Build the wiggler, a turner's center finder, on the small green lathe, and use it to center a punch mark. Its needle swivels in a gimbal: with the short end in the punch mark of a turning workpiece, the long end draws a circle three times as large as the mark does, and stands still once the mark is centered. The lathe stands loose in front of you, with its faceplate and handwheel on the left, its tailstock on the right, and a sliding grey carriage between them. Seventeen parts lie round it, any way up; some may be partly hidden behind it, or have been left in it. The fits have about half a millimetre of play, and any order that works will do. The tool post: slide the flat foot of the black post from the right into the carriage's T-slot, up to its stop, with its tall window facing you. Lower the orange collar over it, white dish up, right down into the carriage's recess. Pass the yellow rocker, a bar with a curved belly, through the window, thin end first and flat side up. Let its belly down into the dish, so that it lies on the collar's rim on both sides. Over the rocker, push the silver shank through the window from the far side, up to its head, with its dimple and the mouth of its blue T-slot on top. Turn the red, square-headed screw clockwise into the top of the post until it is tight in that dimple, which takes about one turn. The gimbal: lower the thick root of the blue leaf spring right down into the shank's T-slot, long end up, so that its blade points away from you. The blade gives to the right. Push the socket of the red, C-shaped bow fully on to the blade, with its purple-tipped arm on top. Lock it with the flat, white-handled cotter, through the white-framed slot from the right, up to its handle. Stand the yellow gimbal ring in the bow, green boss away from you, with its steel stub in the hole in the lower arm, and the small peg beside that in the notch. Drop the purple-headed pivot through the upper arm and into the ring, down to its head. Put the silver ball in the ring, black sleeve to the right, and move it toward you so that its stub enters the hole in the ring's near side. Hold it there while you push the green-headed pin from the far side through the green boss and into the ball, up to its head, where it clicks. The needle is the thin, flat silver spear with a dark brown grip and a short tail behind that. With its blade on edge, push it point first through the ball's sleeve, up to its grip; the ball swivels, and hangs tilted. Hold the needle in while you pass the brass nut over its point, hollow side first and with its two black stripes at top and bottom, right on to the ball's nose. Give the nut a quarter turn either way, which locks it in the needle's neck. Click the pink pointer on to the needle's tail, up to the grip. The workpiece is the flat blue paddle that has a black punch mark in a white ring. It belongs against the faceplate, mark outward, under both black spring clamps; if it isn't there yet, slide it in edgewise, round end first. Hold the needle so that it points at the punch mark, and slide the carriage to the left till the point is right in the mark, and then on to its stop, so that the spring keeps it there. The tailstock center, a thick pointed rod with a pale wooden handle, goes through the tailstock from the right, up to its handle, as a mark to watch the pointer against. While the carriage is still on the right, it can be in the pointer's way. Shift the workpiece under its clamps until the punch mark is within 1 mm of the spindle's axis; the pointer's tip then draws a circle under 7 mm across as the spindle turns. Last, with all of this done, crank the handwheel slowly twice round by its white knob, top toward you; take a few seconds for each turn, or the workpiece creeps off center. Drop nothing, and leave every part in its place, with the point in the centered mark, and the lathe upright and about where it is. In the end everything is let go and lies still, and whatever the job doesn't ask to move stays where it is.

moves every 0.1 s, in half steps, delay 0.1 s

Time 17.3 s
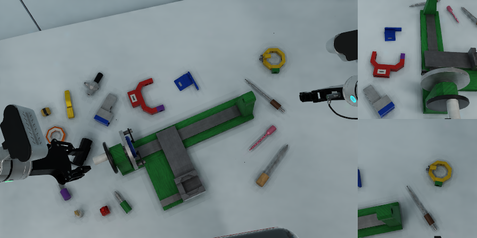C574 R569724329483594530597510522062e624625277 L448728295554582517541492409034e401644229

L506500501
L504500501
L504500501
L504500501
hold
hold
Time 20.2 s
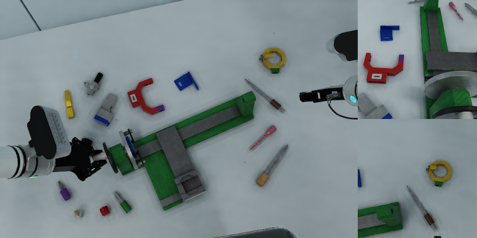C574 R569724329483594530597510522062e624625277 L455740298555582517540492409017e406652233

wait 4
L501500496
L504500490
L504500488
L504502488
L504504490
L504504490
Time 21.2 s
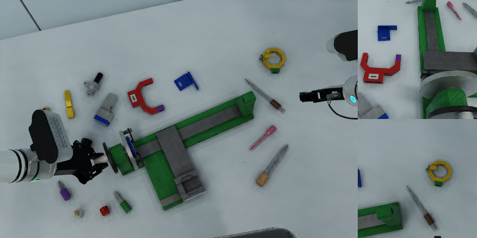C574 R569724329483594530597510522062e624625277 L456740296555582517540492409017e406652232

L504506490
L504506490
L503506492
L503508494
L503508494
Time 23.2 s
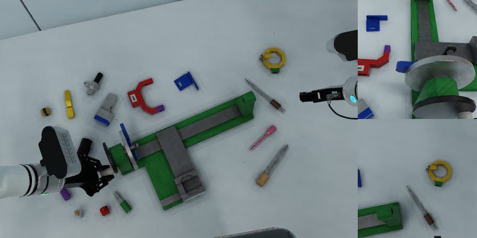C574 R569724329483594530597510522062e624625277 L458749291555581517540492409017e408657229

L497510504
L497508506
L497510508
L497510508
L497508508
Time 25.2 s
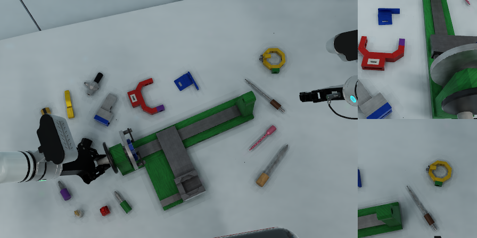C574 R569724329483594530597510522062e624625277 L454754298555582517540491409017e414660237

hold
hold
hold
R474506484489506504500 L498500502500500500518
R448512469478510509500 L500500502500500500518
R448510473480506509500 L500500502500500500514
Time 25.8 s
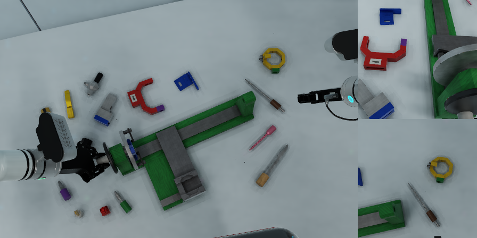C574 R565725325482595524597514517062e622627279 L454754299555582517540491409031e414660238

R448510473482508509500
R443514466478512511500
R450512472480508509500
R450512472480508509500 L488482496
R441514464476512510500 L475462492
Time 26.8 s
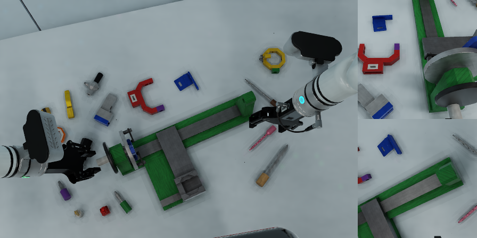C574 R541731312468595495595532492062e611638289 L449745297555582513532493405033e410655238

R441514464476510510500 L487480492505528507488
R450510468480508509500 L491486494503522505492
R450510468480508509500 L490486496503522507495
R441514464476512510500 L489482492503526509500
R448510469482508509500 L490484496503520507500
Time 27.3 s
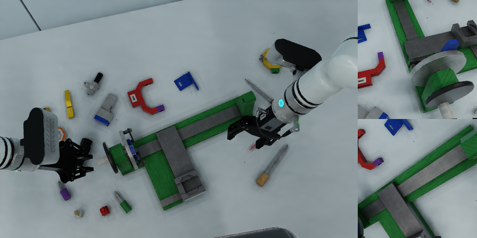C574 R529734305460590482590536477062e604644291 L448741295553585504510498401020e410651242

R449510467480508509500 L488484496503522507500
R441512464476512510500 L489482494503528507500
R448508469480508509500 L492484499503520507500
R449508467480508509500 L494486499503520507500
R439512464476512512500 L494482497505528507500
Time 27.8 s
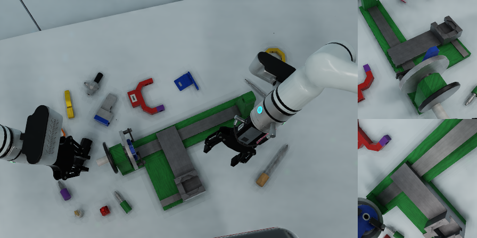C574 R515737297450581470584538461062e596653291 L447737294548587495487502401019e411647248

R450510468480508509500 L496484501503520507500
R450508468480510509500 L498484502503520507500
R439510464476512512500 L502482502505528509500
R449508467480508509500 L503484505503522507500
R449510465478508509500 L505484507503522507500
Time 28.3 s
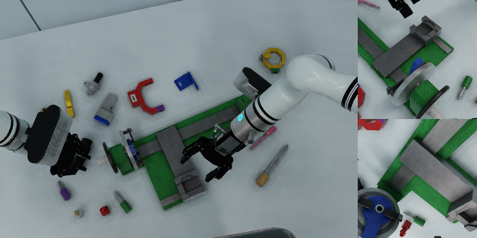C574 R503740289440570461577536447062e588661289 L448732294542590489466504406019e413643253

R439510464476512512500 L509484508503526507500
R451508466480510509500 L513484508503522505500
R449506463478508509500 L517486511503522507500
R441510464476512510500 L520484513505528507500
R449508463480508509500 L522484514503522505500
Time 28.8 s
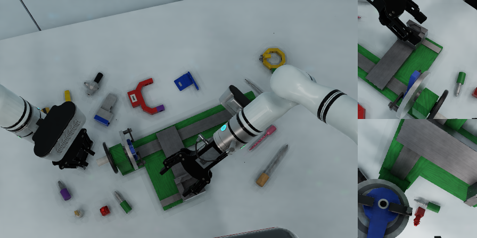C574 R491742284431559457569532435062e580667286 L450729296535592484448505415019e418640259

R473502477489502504500 L524484516503524507500
R491498492 L531480523505532509500
R496496497 L544476529505536507500
R496498497 L542476529505536509500
R496498497 L526486516503520507500
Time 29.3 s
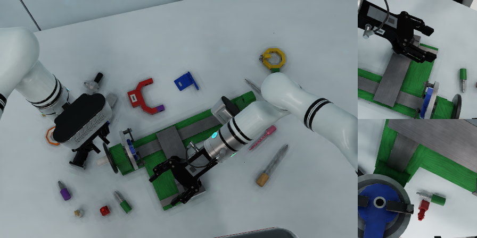C574 R487743280429554455566529431062e575670285 L458724302524595479427504432019e428636267

R496498497 L524488514503518505500
R498498498 L520488515503522507500
L527484519503522505500
L515492508502512502500
L511494506501510504500
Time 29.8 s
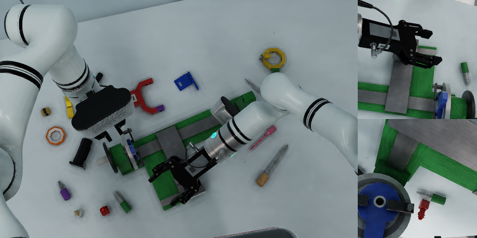C574 R487743280429554455566529431062e574670285 L464720306517596479416503446019e439633273

L511494508501512504500
L515492508502510502500
L509494506502508502500
L505494507502508502500
L505496507501508504500
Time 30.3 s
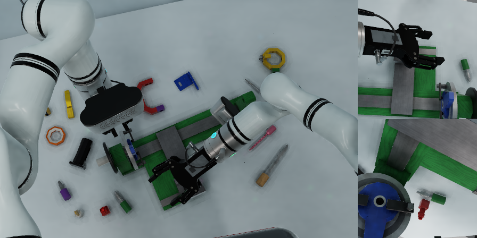C574 R487743280429554455566529431062e574670285 L467718308513597479411502454019e445631275

L507496505501508504500
L510496504500508502500
L502498502
hold
hold
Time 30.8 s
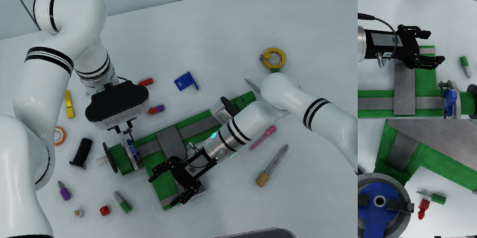C574 R487743280429554455566529431062e574670285 L469718309511597479409501459019e448631276

hold
L505518481
L512534463
L502526474
L499522482
L505524481
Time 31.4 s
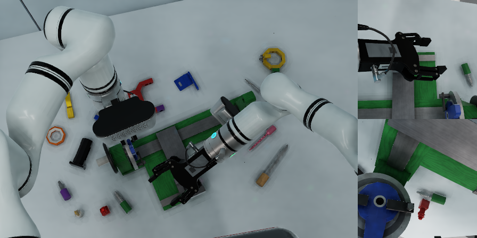C574 R487743280429554455566529431062e574670285 L471723304510597478409501459019e442634274

L504524476
L498514488
L497514493
L499516496
L499516494
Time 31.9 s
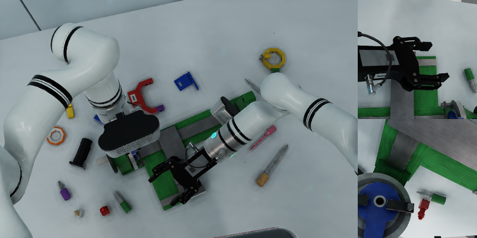C574 R487743280429554455566529431062e574670285 L472728300510597479409501459019e439637272

L501514494
L501512496
L503512496
L501514496
L501514496
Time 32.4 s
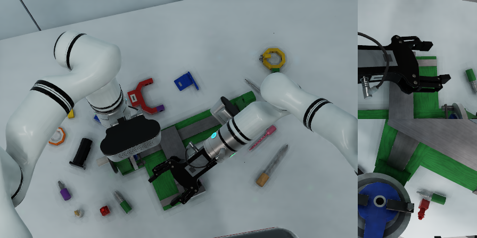C574 R487743280429554455566529431062e574670285 L473730299510597479409501459019e439639272

L500510498
L500504498
hold
L498502500500500502481
L498500502500500502481
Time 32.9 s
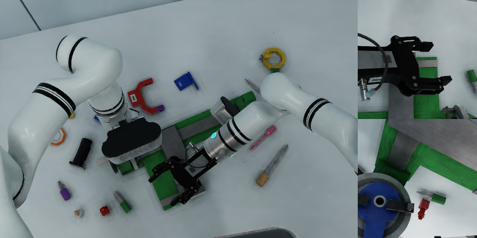C574 R487743280429554455566529431062e574670285 L473732298510597478409501459013e439640272

L500500500500500500492
L500500500500500500493
L500500500500498500493
hold
hold
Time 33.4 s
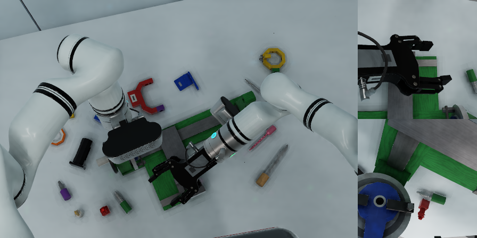C574 R487743280429554455566529431062e574670285 L473732298510597478409500459007e439639272

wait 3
L500498502
L500494502
L500492502
L499490504
L499494504
L499496504
L499498504
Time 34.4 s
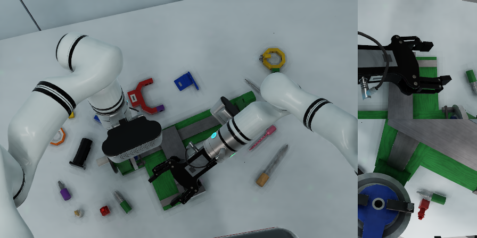C574 R487743280429554455566529431062e574670285 L473731299510597478409500458007e439639272

L499498504
L500498502
hold
hold
hold
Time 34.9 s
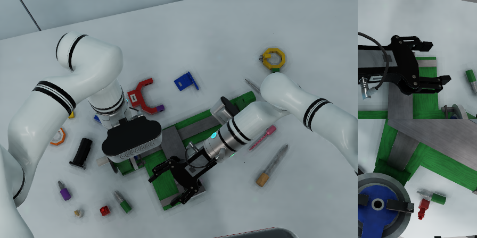C574 R487743280429554455566529431062e574670285 L473731299510597478409500458007e439639272

hold
L500502502
hold
hold
hold
hold
hold
L500500500
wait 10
L500500502
hold
hold
hold
hold
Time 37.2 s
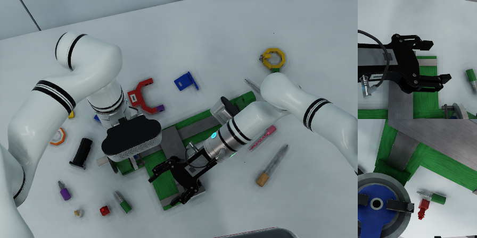C574 R487743280429554455566529431062e574670285 L472731299510597478409500458007e439639272

hold
L500500500500500500514
L500500498500500500511
L500500498500500500507
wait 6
L497476506
L496450510
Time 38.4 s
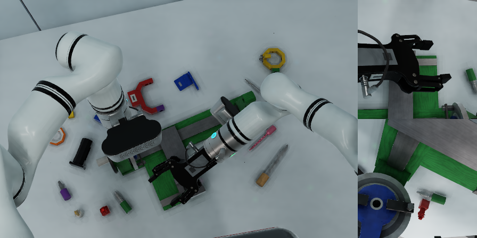C574 R487743280429554455566529431062e574670285 L472730299510597478409500458017e438638271

L484456497510510500515
L471474479520518501515
L453494466524520502523
L451504464526522502516
L453510462524522502509
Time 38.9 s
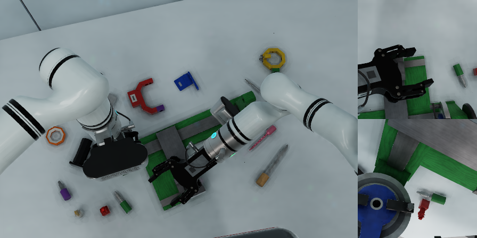C574 R487743280429554455566529431062e574670285 L466723293507599493404505474044e422634263

L455512466524522502500
L452516472526522502500
L453520478526522502500
L449528490526522502500
L450534498526524502500
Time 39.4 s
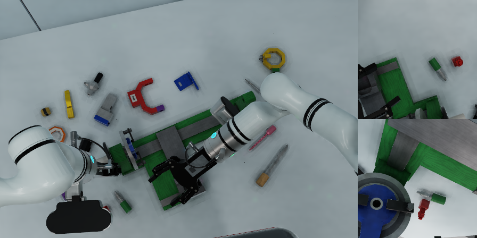C574 R487743280429554455566529431062e574670285 L456728287507599515400508498045e407635247

L448542510524522502500
L448548518522520502500
L464532512514510500500
L468530511512510500500
L466534521516516501500
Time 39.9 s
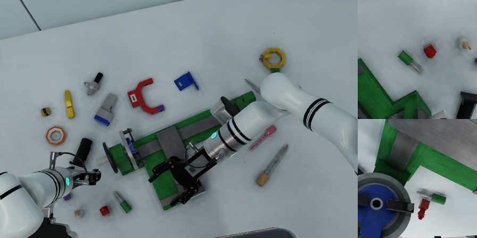C574 R487743280429554455566529431062e574670285 L446736290510595530401506514045e400637233

L461536514516512501500
L480518509508506499500
L485516506506506501500
L486516512510508502500
L483518507508506501500
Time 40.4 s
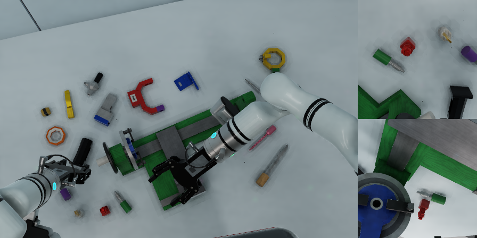C574 R487743280429554455566529431062e574670285 L439742294512591539403503524045e399639227

L491514507506506499500
L493512507504506499500
L493510503504504499500
L493508505
L493508505504504501500
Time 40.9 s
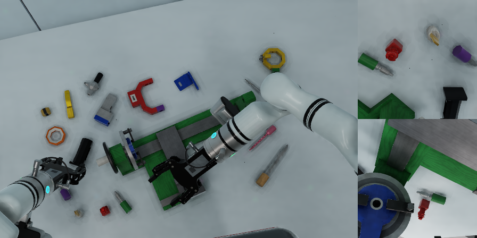C574 R487743280429554455566529431062e574670285 L436746295514589542404502528045e399640224

L495508505504506501500
L497508504
L498504502
L504500503
L504500503
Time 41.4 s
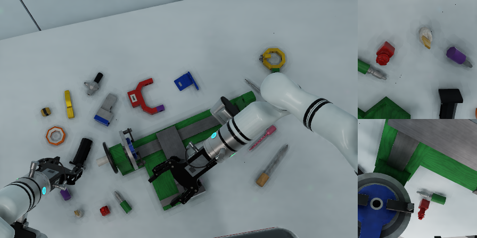C574 R487743280429554455566529431062e574670285 L435747296515589544405501531045e399641224

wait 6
L502526500
L502550500
L507538497
L508530499501500496500
L504534503
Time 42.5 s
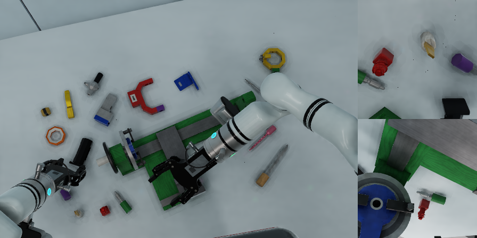C574 R487743280429554455566529431062e574670285 L435755297516588544405501531045e401645226

L502536500
L508518503
L506514503e505502519
L503516507e507502521
L502514511
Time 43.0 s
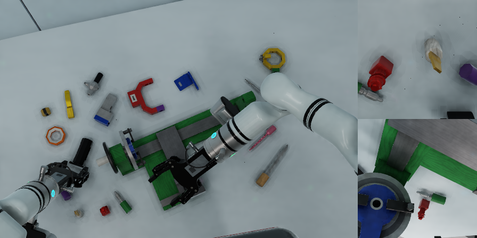C574 R487743280429554455566529431062e574670285 L435761297516588544405502531045e403648228

L505510507
L506510503
L503510505
L505512507
L503510507
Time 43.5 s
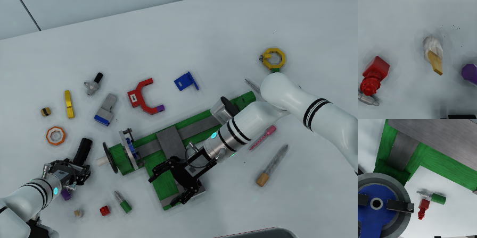C574 R487743280429554455566529431062e574670285 L436764298516588544405502531045e404650230

L505506505
hold
hold
L500500500498500500460
L500500500498500500460
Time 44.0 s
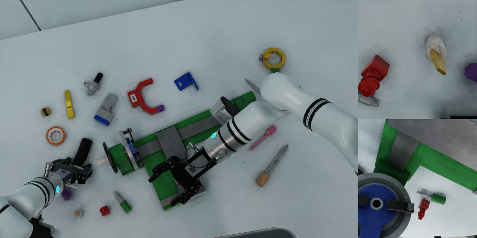C574 R487743280429554455566529431062e574670285 L437765299516588544405502531040e405651232

L498498502500500500465
L496500499500500500465
L496500499500500500465
hold
hold
